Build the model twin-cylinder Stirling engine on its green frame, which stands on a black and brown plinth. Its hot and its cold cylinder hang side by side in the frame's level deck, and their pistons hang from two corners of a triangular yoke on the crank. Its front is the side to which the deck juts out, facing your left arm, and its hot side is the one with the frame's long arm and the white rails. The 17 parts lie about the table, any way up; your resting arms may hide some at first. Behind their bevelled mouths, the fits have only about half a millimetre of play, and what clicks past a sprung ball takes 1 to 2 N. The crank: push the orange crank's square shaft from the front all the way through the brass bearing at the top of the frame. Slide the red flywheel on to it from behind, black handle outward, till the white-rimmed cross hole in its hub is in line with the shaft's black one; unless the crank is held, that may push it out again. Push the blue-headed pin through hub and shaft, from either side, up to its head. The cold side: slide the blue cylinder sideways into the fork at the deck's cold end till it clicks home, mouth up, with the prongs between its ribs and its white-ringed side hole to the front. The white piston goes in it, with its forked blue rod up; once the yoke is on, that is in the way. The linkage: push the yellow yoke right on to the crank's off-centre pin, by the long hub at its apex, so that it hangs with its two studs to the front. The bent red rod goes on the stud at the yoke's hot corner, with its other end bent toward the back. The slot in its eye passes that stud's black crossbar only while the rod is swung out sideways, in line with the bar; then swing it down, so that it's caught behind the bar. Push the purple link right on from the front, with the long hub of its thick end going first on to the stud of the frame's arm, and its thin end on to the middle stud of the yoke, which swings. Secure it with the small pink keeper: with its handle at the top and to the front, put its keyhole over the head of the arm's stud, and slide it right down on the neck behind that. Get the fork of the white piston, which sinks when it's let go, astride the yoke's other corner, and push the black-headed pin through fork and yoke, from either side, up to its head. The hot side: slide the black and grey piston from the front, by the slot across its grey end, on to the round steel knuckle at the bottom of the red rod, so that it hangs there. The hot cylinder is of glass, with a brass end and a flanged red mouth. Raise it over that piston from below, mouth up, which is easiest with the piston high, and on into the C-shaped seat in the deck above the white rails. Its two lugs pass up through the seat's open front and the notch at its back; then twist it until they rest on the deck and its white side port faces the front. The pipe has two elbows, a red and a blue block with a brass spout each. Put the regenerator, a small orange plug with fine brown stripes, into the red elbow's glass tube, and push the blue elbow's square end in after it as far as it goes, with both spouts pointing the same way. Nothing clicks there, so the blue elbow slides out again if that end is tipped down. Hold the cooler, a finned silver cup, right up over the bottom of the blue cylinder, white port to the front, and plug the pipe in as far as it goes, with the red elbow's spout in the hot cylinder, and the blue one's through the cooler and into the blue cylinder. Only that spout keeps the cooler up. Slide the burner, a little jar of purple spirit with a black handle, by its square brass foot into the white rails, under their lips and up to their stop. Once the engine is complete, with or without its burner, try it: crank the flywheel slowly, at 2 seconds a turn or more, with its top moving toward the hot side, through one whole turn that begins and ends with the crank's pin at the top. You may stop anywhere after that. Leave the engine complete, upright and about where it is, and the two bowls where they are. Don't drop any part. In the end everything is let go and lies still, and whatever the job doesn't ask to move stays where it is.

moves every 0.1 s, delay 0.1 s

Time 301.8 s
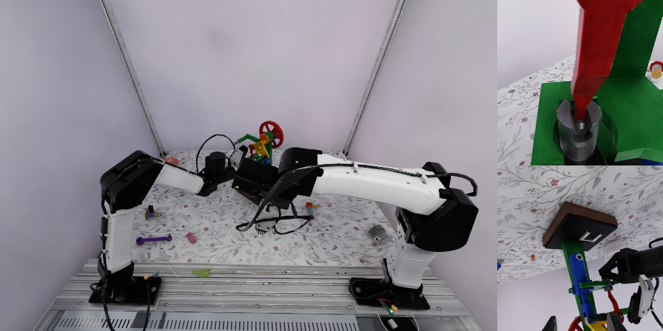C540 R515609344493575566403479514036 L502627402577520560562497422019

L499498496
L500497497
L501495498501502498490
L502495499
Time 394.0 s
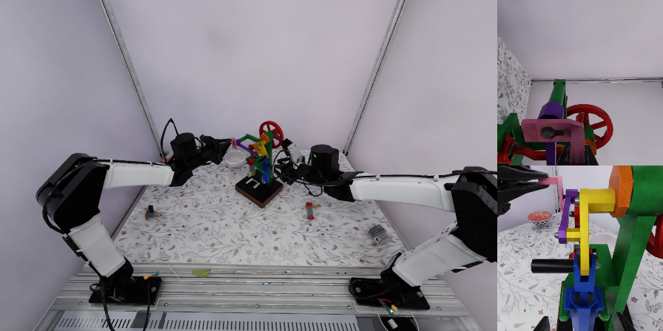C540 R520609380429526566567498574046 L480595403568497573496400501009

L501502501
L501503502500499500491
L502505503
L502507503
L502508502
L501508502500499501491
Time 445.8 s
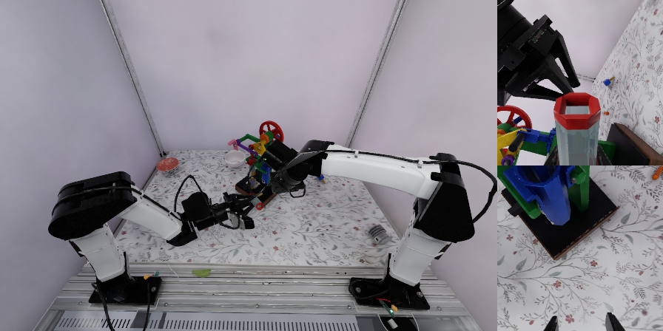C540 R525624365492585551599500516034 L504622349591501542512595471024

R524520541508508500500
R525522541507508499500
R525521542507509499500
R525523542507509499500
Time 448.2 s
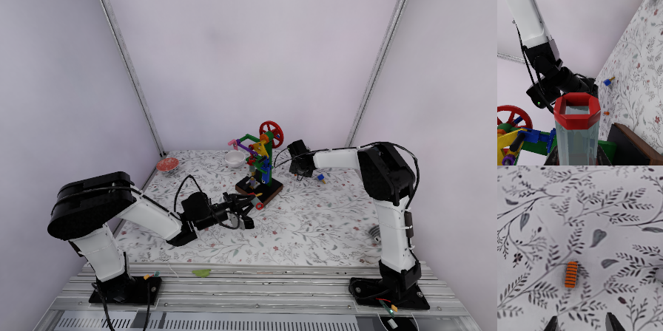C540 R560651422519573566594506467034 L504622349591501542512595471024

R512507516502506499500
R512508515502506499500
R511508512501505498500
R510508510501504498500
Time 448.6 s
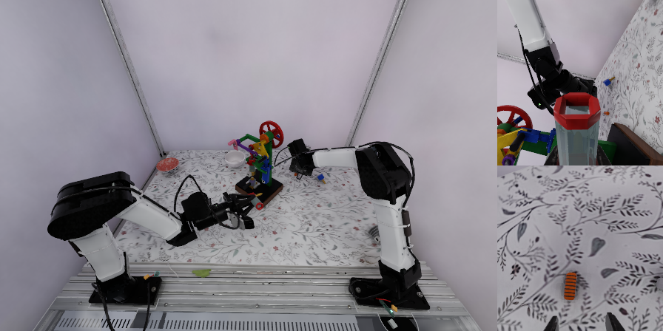C540 R561651425520572566593507464034 L504622349591501542512595471024

R508507508501503498500
R508507507501503498500
R508507507501503498500
R508507507501503498500
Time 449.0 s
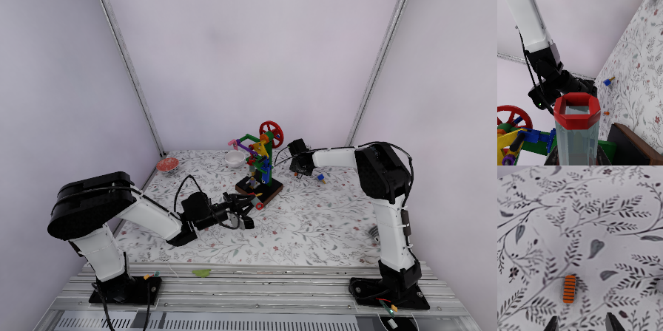C540 R562652425521572566593506463034 L504622349591501542512595471024

R507506507
R504503505
R501499504
R499497502
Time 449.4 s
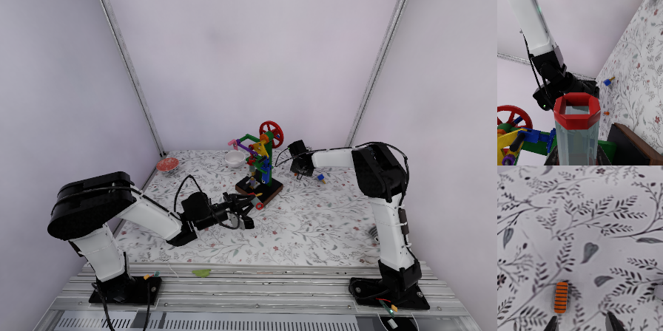C540 R564654427524571566592505461034 L504622349591501542512595471024

R498497501
hold
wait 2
R493509502499501499500
R487517506498503497500
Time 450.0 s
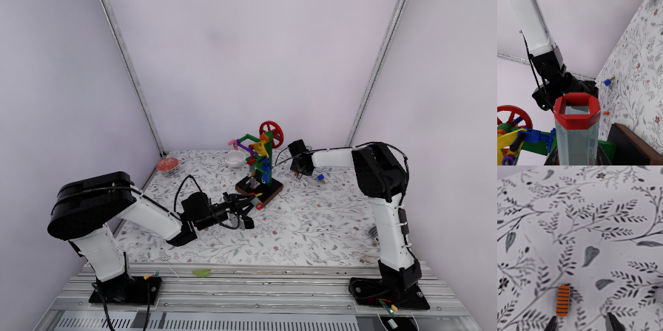C540 R564653427524571567592505461034 L504622349591501542512595471024

R487517505498503497500
R488523500495503496500
R489523495494502495500
R489519497495503495500
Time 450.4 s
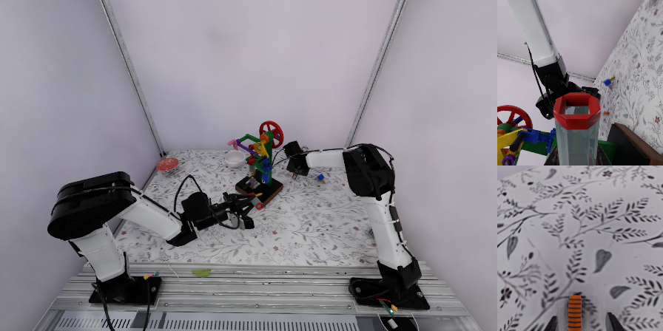C540 R561657431527570566591505458034 L504622349591501542512595471024

R494520496495502496500
R499520493495501496500
R502518493495501497500
R502513494496500497500
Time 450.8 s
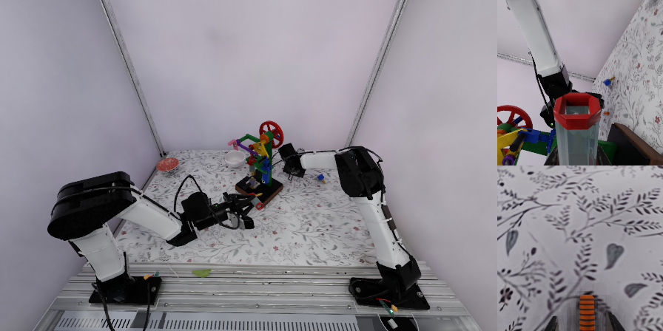C540 R559661433530570565590502456034 L504622349591501542512595471024

R501514494497500498500
R500514495497500498500
R500515495497500498500
R500516496497500498500
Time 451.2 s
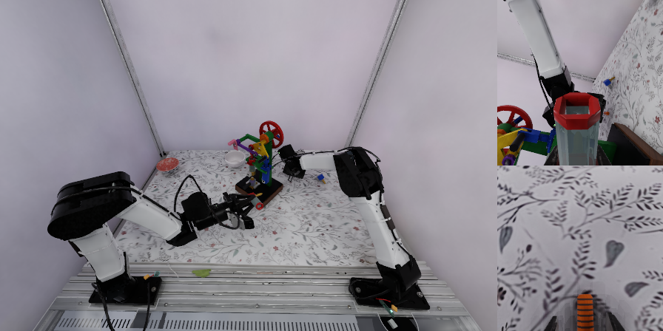C540 R559664432531571564590501456034 L504622349591501542512595471024

R500512496
R499507497
R498503498
R498503498
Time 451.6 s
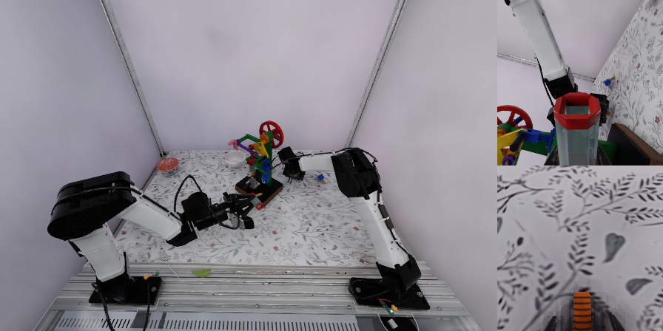C540 R559666432532571563590499456034 L504622349591501542512595471024

R498503498
R498503497
R498503498
R499503498
R500503498
R501502499
hold
R500500499500500500466
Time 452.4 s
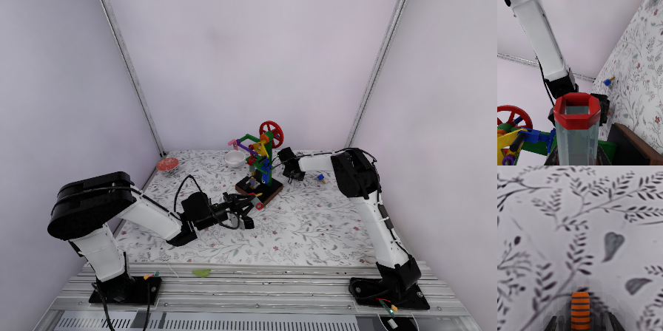C540 R560667432532571562590499455034 L504622349591501542512595471024

R500500499500500500466
R500501499500500500481
R500501499500500500488
R500501499500500500488
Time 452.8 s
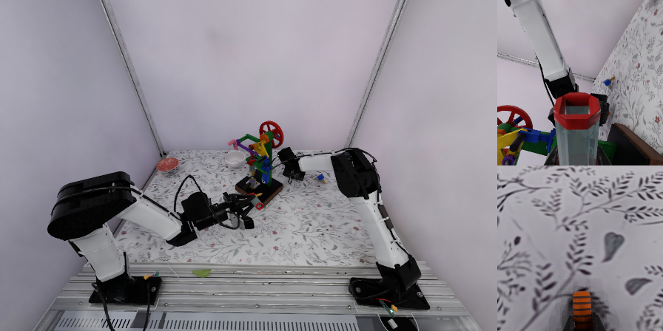C540 R560667432532571563589499455012 L504622349591501542512595471024

R500501499500500500488
hold
hold
hold
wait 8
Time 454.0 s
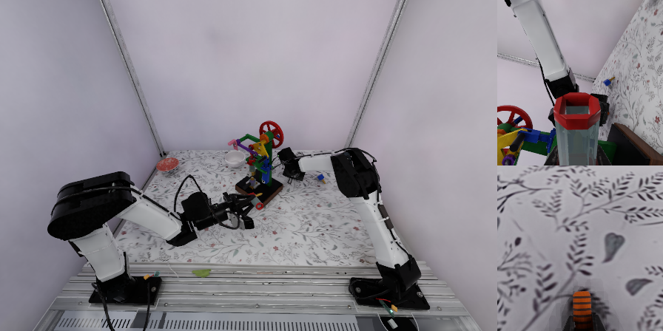C540 R560667432532571563589499455012 L504622349591501542512595471024

hold
R500492499 L500501515499501500490
R500483499 L500502530498502499490
R508473496 L502503542497503499490
R516463492 L505504550496503499490
R523453486500498500490 L507505533495504499490
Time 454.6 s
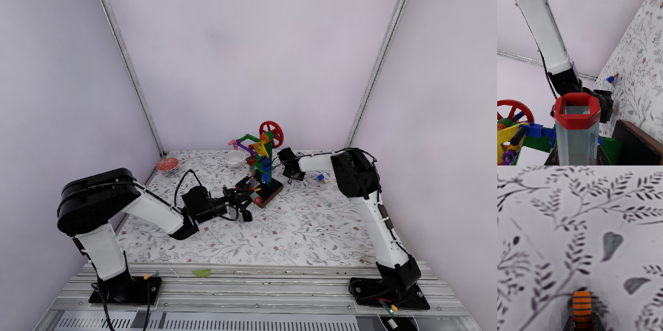C540 R560667431533571562589498455012 L503621357591500542513595471024

R525444483501497501490 L507506515495505500490
R519444479500492502490 L506507503496504501490
R509448475498488502490 L505507502496503501490
R499456469495484502490 L504506504496501501490
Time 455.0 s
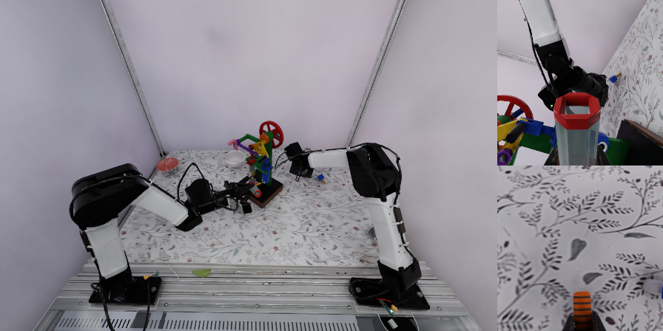C540 R566655424532571562590497457012 L504621361592500539513594470024

R490462466494483501490 L504506506496500501490
R485464465494483501490 L503506506497499501490
R482466463494484501490 L502505505
R477468461494484501490 L500504504
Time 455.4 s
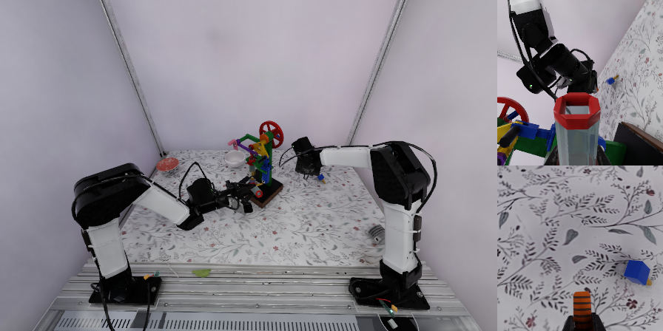C540 R566645414525574563595496468012 L505622362593501537512594467024

R476468460493485501490 L499500503
R478469460493486501490 L499498502
R478471460493487501490 L499498501
R478473459493487501490 L499498501
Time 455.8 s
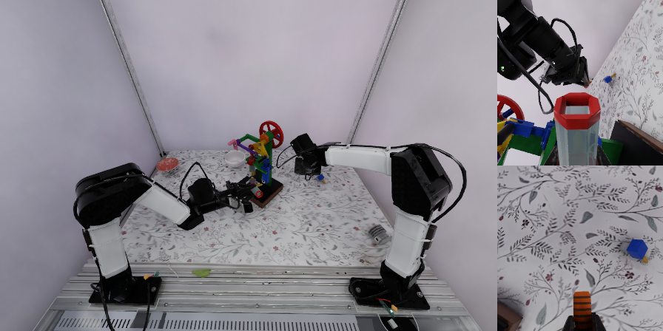C540 R559636404517577562598495480012 L505623362593502538511593466024

R478474458493488501490 L500498501
R477475457493488501490
R477475458494489501490
R476473459494489501490
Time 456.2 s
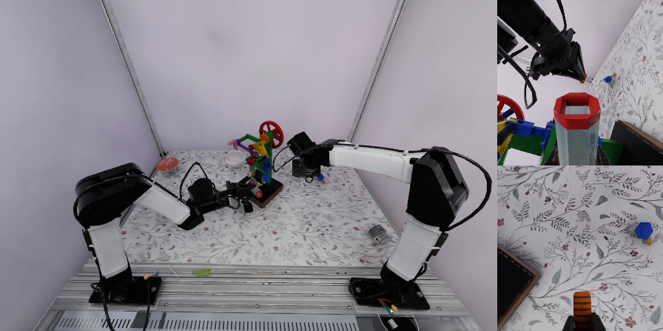C540 R552631392510580560599494491012 L505623362593502538511593466024

R474471460495490502490
R473469461495490503490
R472466463496491505490
R472467462496491505490
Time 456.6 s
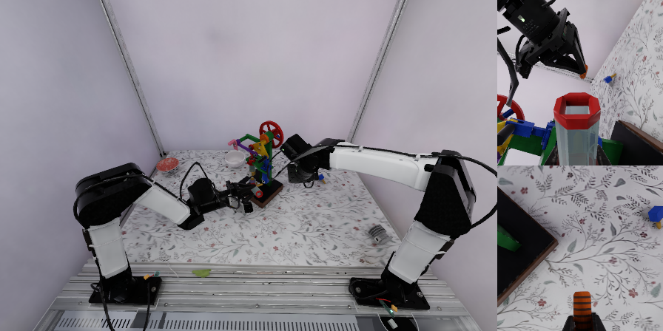C540 R544627380506583556600491503012 L505623362593502538511593466024

R472468462496492505490
R472470462496491504490
R471472462495491504490
R471474462495491504490
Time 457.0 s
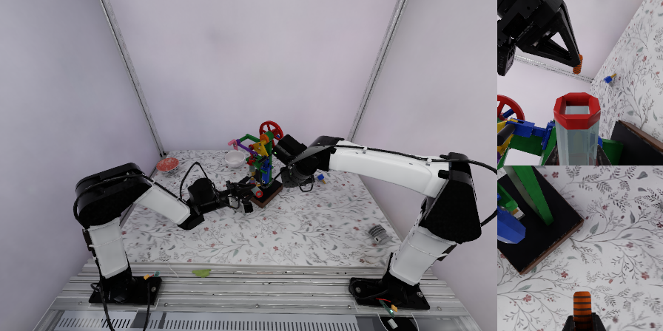C540 R534621368500584554599492513012 L505623362593502538511593466024

R470476462494491504490
R469483462493491503490
R468489463492491502490
R470495466492491501490
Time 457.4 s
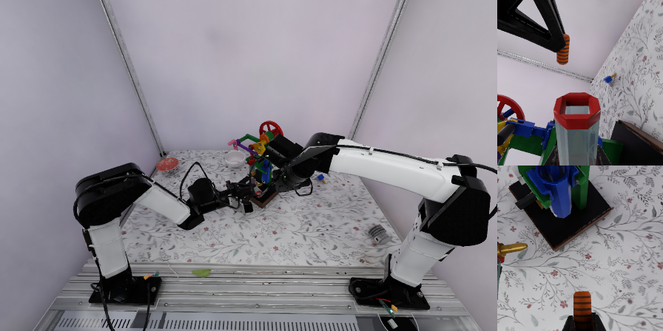C540 R525615357492585551597495523012 L505623362593502538512593466024

R478497474493493500490
R481498478494494501490
R483497482494495501490
R482498483495495502490
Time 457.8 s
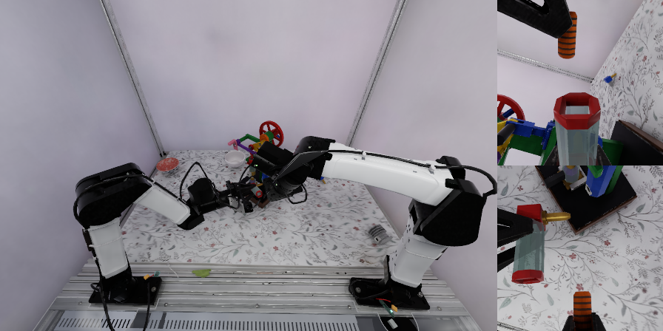C540 R517616349489588547595495531012 L505623362593502538512593466024

R484498486495495502490
R485498486495495502490
R487496489496496502490
R488496490496496502490
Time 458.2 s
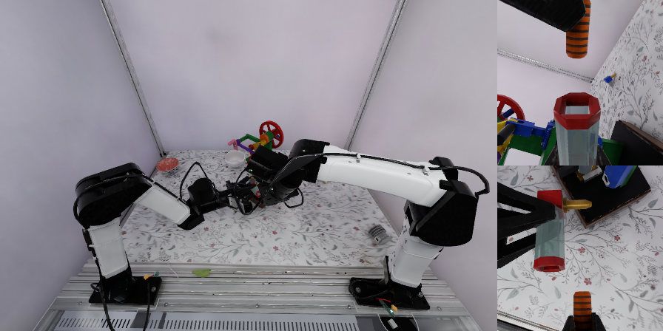C540 R514617346488589544594496535012 L505623362593502538512593466024

R489496490496496502490
R489496490496496502490
R488495491496496502490
R490495492497497502490
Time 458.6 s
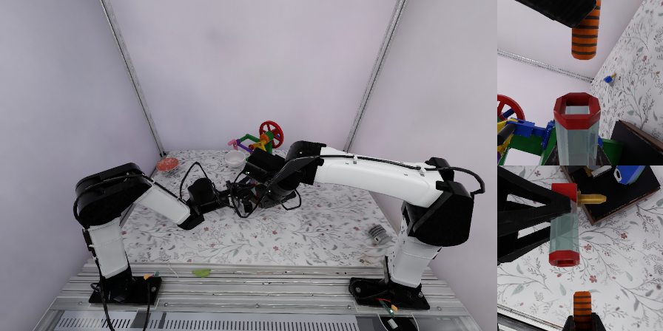C540 R512618344487589543593496537012 L505623362593502538512593466024

R493494494497497502490
R496494495497498501490
R496494496497498501490
R497494497498498501490
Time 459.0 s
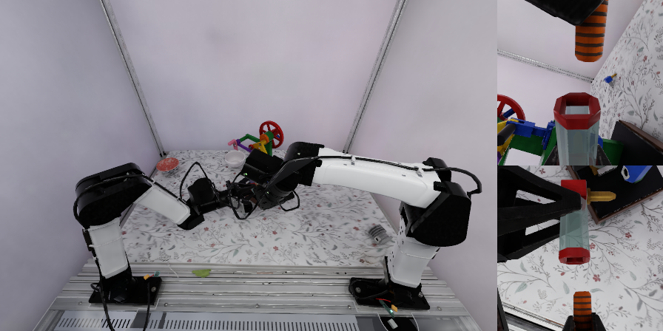C540 R510618343486590542592497538012 L505623362593502538512593466024

R496494497498498502490
R497495497
R498496498
R499498499
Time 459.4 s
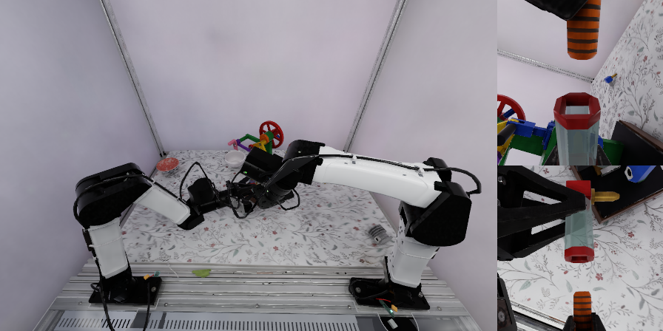C540 R509616342484590541592499539012 L505623362593502538512593466024

hold
hold
hold
hold
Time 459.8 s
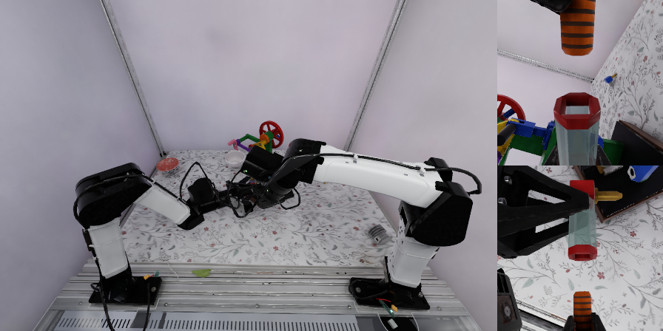C540 R509616342484590540592499539012 L505623362593502538512593466024

R499502504500501499490
R497503508499501499490
R497503508
R497503509
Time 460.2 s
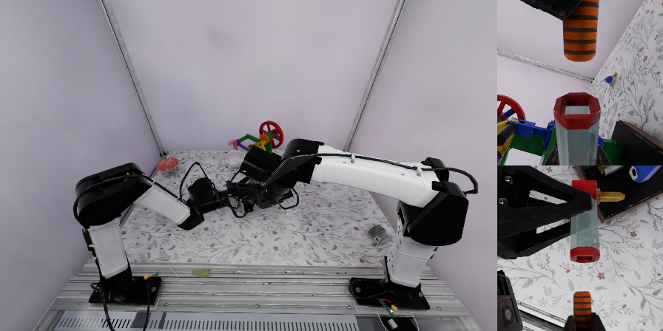C540 R508617342484590540592499540012 L505623362593502538512593466024

R500502510
R500501512499501500490
R499501513
R498501512
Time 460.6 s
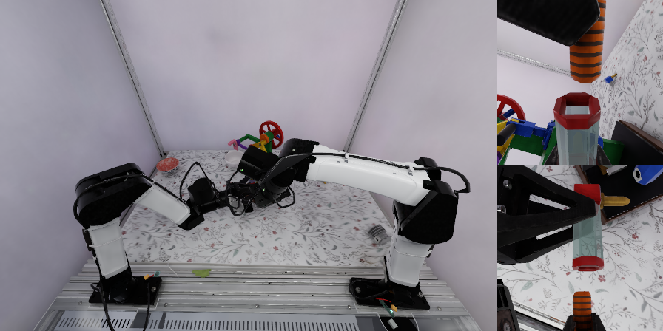C540 R507618344485591539592498540012 L505623362593502538512593466024

R499502512498501500490
R500501509
R501500507
R502500504
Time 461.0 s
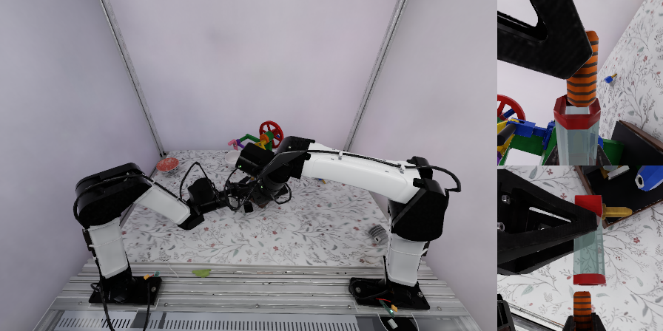C540 R506618346485591537592499540012 L505623362593502538512593466024

R502499503
R502499504
R501499504
R501500503
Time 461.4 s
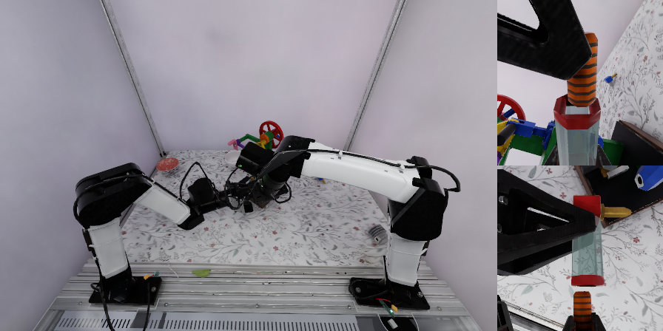C540 R507618346485592537592499540012 L505623362593502538512593466024

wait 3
R500501501
R499501502
R499502504501500500490
R498502506
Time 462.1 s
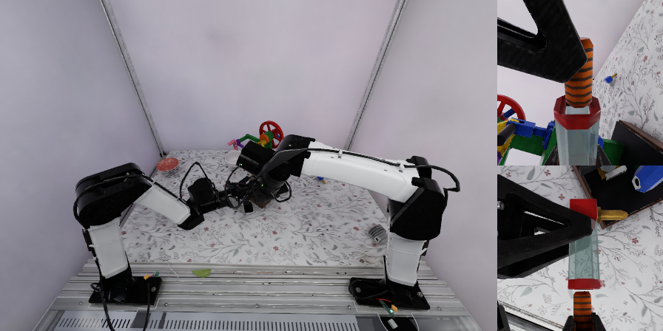C540 R507618347485592537592499540012 L505623362593502538512593466024

R498501507502501501490
R497501507
R496500508
R495501509
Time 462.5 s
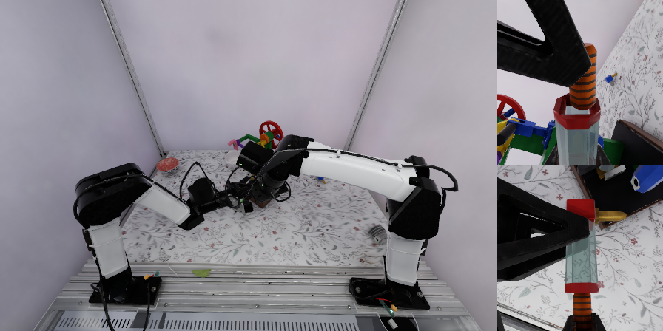C540 R507619348486592537592499539012 L505623363592502538512594467024

R495501510502501502490
R494502511503501502490
R494502509 L500500498
R495501509 L500499498
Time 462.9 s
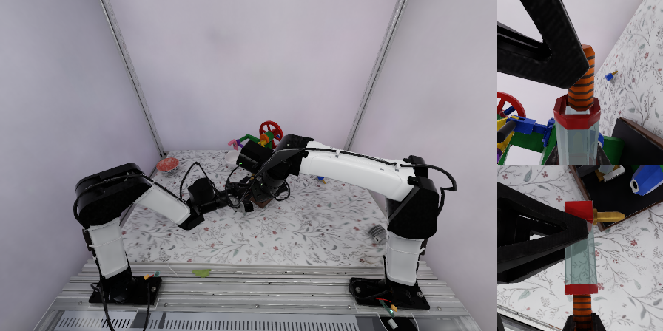C540 R507619349486592537592499539012 L505623363592502540512594467024

R495502508 L500499498
R496502506 L500499498
R497501505
R497501504
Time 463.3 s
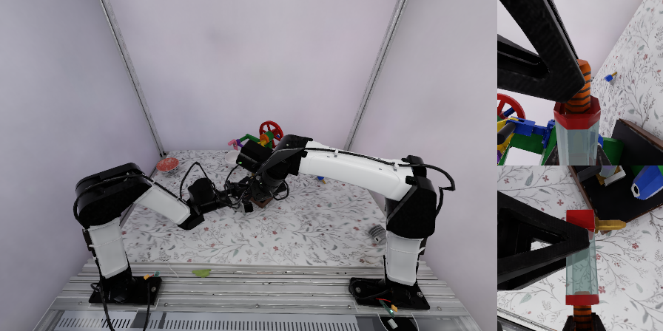C540 R506619350485591538592499539012 L505623363592502539512594467024

R498501504
R498501503
R499501502
hold
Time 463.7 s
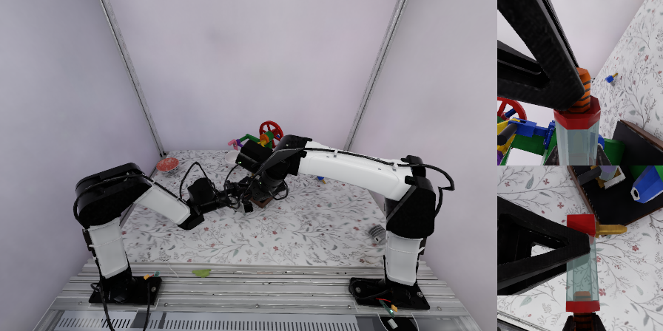C540 R506619351484591539592499538012 L505623362592502538512594467024

hold
hold
hold
hold
hold
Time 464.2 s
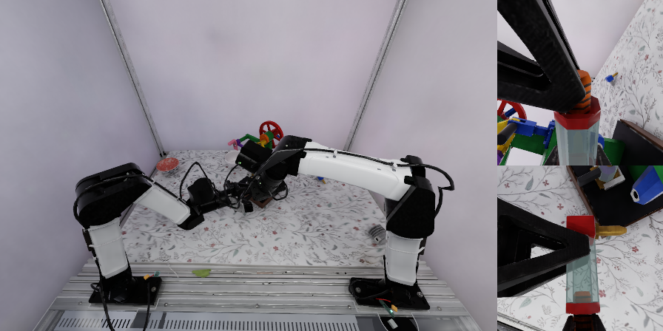C540 R506619351485591539592499538012 L505623363592502539512594467024

hold
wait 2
R500499500499499500522
R500499500499499500522
R500499500499500500519
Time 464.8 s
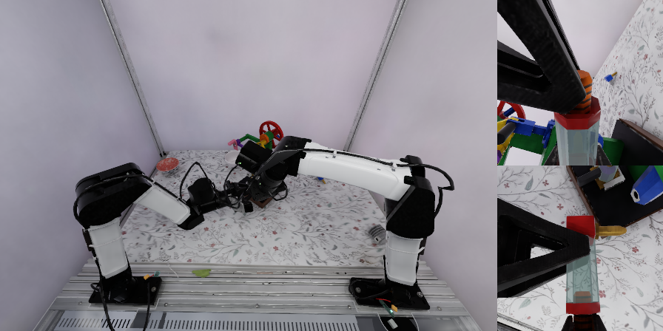C540 R505620351484590540592499538023 L505623363592502539512594467024

hold
R502500498
R502500498
R502495495
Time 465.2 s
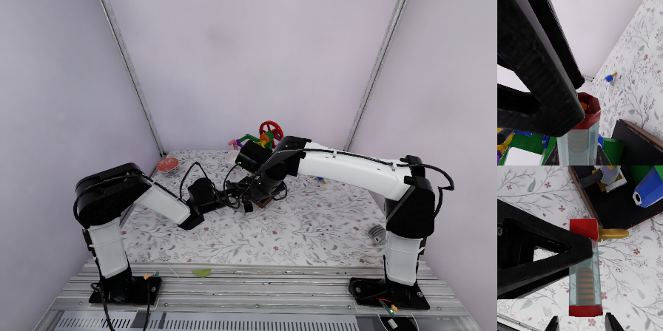C540 R505619351484590540592500539033 L505623363592502539512594467024

R503491492
R504481489
R504474485
R515479493498499501500
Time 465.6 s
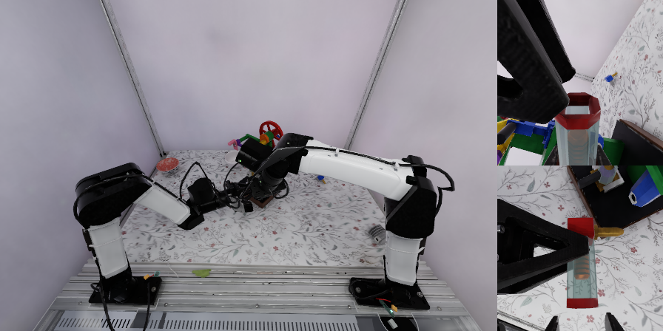C540 R506616351484590540592499539033 L505623363592502539512594467024

R527489503495498500500
R537504511494496500500
R542507517494495502500
R539507518495493505500
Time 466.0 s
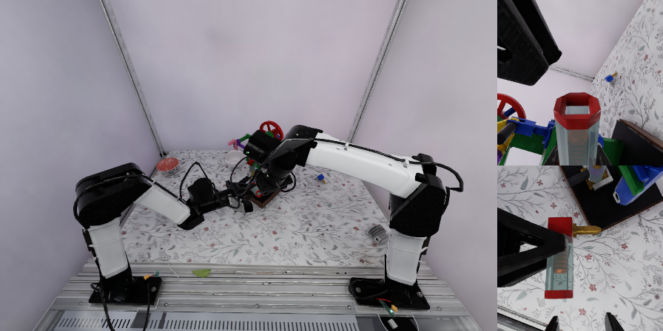C540 R513615353485592536592500538033 L505623363592502539512594467024

R530506518497491508504
R525507518498490510500
R524509518499489510500
R524509518501489511500
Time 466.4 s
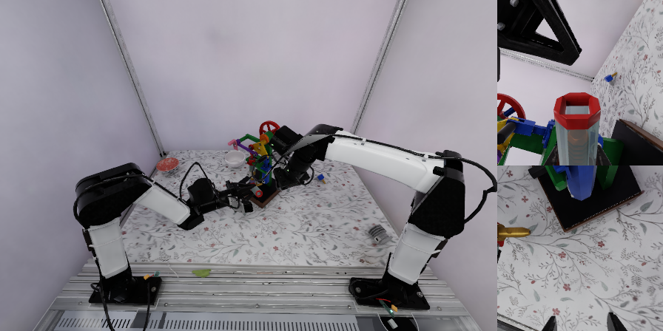C540 R527620360482594530592505540036 L505623363592502539512593467024

R523508519503488511500
R523507519504488512500
R522506520506488512500
R523507519507488512500
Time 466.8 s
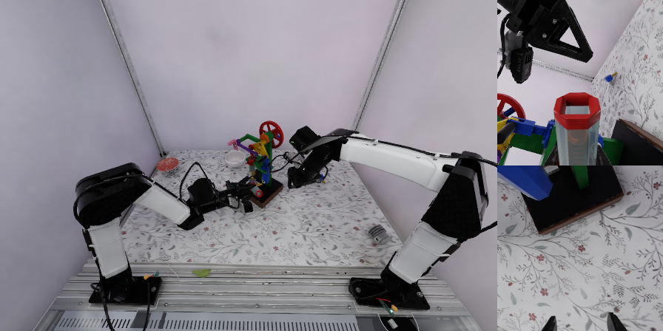C540 R539626367476593527589511544036 L505623363592502539512593467024

R523507519508488511500
R523506519509488511505
R523506521510488511505
R523506520511488511500
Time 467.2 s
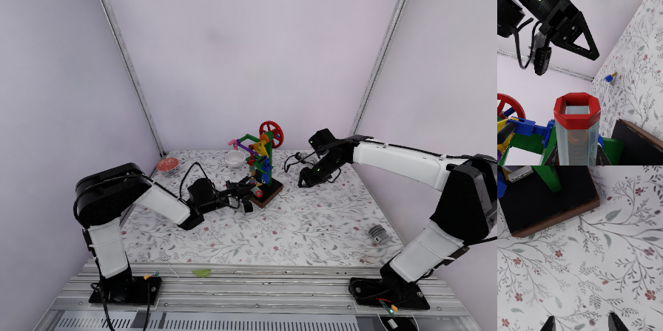C540 R550632374468590529586515548039 L505623363592502539512593467024

R523506521512488510500
R523505521514488510500
R522504522515488510500
R522505522515489509500
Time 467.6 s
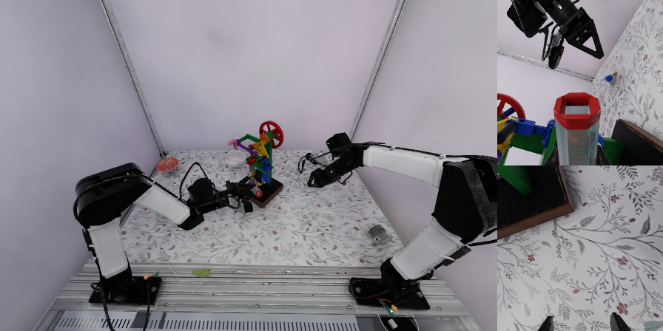C540 R562637380461586532583517553041 L505623363592502539512593467024

R522506523516489508500
R522509524515489508500
R523513524514489507500
R523515524514489506500
